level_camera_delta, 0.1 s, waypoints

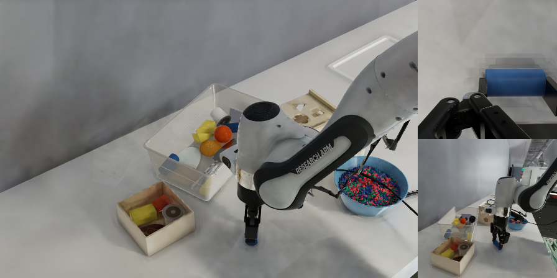R 99 967 820, -1 100 0, -12 0 -99, 57. Camera 993, 0 65 76, 100 0 0

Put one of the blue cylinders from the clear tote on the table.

R502500500500500499522
